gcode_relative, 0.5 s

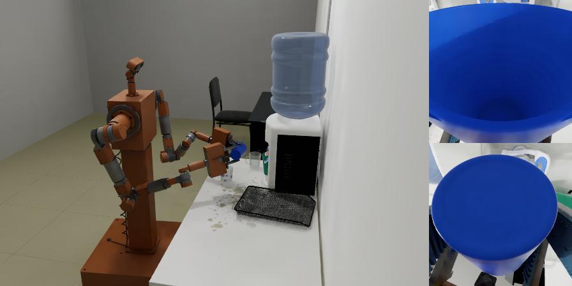R 552 -89 198, 85 50 13, 18 -5 -98, 63. L 563 -46 198, 88 -46 -14, 16 1 99, 71. Base. Camera 643 -1913 922, -10 93 -34, 99 11 0

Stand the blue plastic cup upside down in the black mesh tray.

T1 G91 G1 X0.0 Y0.0 Z0.0 A0.0 B0.0 C0.0 S58.0
T2 G91 G1 X0.0 Y0.0 Z0.0 A0.0 B0.0 C0.0 S66.6
